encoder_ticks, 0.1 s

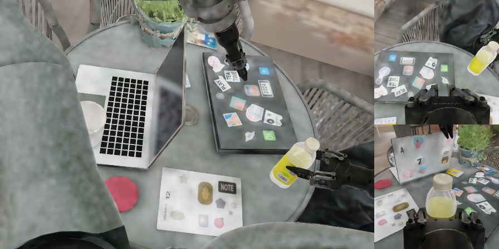R joints -80 46 34 106 18 -19 -57, 416 -197 133, 44 75 -50, 86 -51 -1, 58. L joints 137 63 -82 -79 -85 27 38, 553 -31 244, 6 -56 -82, -98 -20 7, 19. Camera -48 194 857, 57 -13 -81, 7 -97 21
1136,2568,2439,3260,2257,1832,1397,58,3612,2762,1111,1147,1081,2354,2483,19

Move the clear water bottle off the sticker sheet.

1155,2563,2452,3209,2260,1845,1392,45,3536,2712,1174,1120,1097,2346,2560,28
